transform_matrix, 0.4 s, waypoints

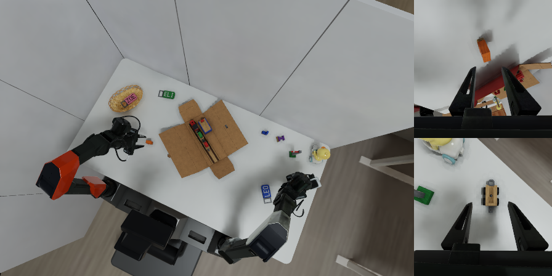R 412 -530 53, 49 -51 -71, -73 -69 -1, 53. L 282 226 73, 33 -35 -88, 94 15 30, 37. Camera 224 -130 1103, 19 8 -98, 41 -91 0
right matrix: 0.482 -0.725 0.492 0.412 -0.515 -0.688 -0.511 -0.530 0.709 -0.007 -0.705 0.053; gripper: 0.053
left matrix: -0.023 0.944 0.330 0.282 0.924 0.146 -0.353 0.226 -0.381 0.297 -0.876 0.073; gripper: 0.037

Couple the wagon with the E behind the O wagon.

right matrix: 0.480 -0.731 0.485 0.410 -0.520 -0.682 -0.514 -0.531 0.706 -0.006 -0.708 0.051; gripper: 0.054
left matrix: -0.285 0.943 0.172 0.289 0.818 0.332 -0.470 0.234 -0.500 0.007 -0.866 0.063; gripper: 0.038
